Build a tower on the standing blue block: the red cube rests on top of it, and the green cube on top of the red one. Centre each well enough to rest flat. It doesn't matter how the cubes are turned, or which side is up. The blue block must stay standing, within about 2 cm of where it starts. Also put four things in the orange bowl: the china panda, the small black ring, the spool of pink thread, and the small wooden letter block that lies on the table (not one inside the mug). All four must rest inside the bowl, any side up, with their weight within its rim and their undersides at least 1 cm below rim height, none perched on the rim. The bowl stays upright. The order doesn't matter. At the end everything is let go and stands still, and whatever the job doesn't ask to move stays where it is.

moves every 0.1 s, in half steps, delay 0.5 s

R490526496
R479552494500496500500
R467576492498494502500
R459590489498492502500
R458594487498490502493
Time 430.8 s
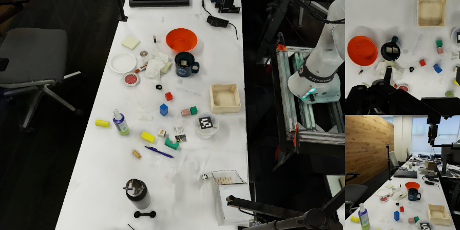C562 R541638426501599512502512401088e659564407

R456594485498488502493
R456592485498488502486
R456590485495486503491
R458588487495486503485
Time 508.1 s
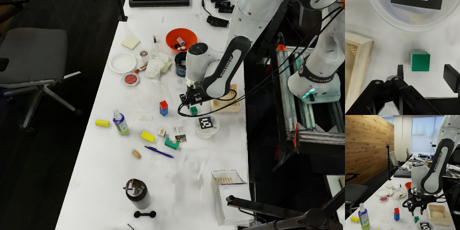C562 R526753395504600491406501467060e585592401

R502498502
R502498502
R502498502
R502498502
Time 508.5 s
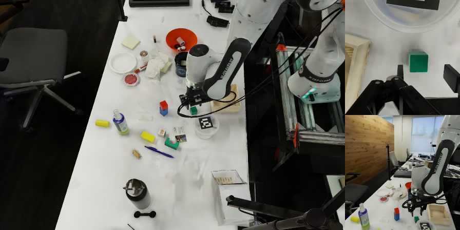C562 R526754395503600492405500468060e585593400

R502498502
R502514502
R504528501
R504538501
R502536498
R499534496
R493530493
R491528490
R491528490
R491528492
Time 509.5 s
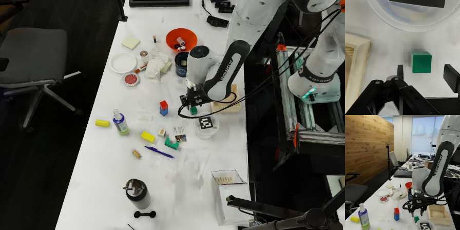C562 R528757396503600493405501468060e584595400

R491526492
R491522492
R491516492
R491512494
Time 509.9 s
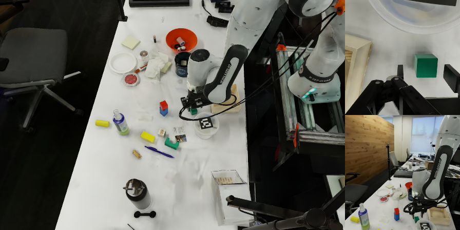C562 R528761396503600494405501467060e582597399

R491508494
R491506494496500501460
R491506494496500499460
R493506495496500499460
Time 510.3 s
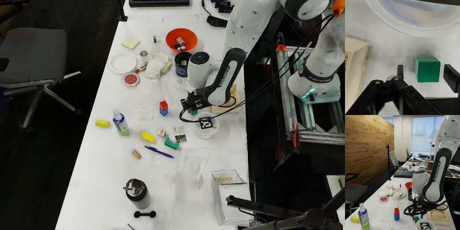C562 R528763395503600494406501467060e580599399

R493506495496500499460
R496506497496500499463
R498504498496500499471
R502504500498500500471
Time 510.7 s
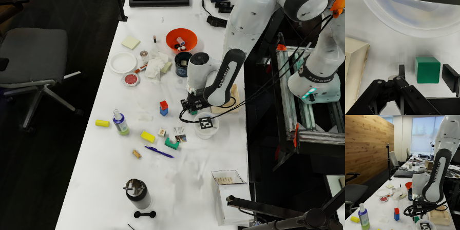C562 R528763395503600494406501467046e580600399

R502504498498498500471
R502504498
R502504498
R502504498
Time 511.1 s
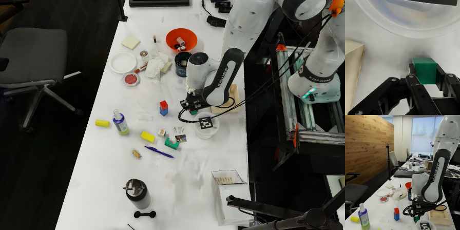C562 R527764395503600492405500468029e580600400

R502504498
R502504500
R502504500
R502504500
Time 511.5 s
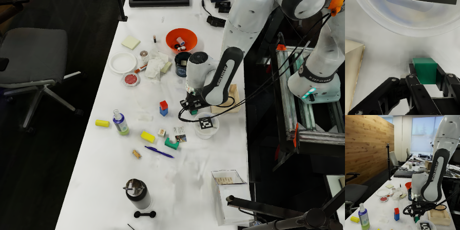C562 R526764395503600492405500467029e580600401

R502504500
R502504500
R502504500
R502504500
R502504500
R502504500
R502504500
R502504500
R502504500
R502504500
R500474502
R499446504
R477410504500496498490
R457376505500492498490
R436366506502486498490
R427370502502482498490
R427388502502480498490
R427408502504480499490
R426424504505480497490
